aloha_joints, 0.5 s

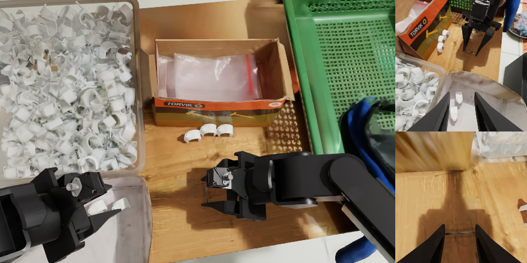R joints -45 22 57 -60 -32 53 26, 475 -38 20, 7 70 -71, 100 -9 0, 39. L joints 29 -26 -22 85 52 -52 -64, 456 116 136, 24 -71 -67, -95 -32 0, 32. Camera 373 56 709, 29 -12 -95, -10 -99 9
[0.508, -0.461, -0.377, 1.479, 0.910, -0.905, -1.123, 0.32, -0.782, 0.386, 0.996, -1.042, -0.567, 0.933, 0.451, 0.39]

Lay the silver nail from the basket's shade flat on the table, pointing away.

[0.508, -0.461, -0.377, 1.479, 0.910, -0.905, -1.123, 0.33, -0.782, 0.382, 1.006, -1.036, -0.523, 0.937, 0.406, 0.35]
